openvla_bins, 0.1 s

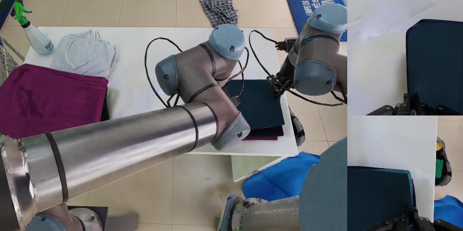R 370 -85 730, 10 41 91, 99 -6 -9, 9. L 90 -29 710, -7 41 91, 100 1 7, 9. Camera 749, -2 -41 -91

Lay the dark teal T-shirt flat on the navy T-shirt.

128 129 129 128 128 128 0 129 129 129 128 128 128 1
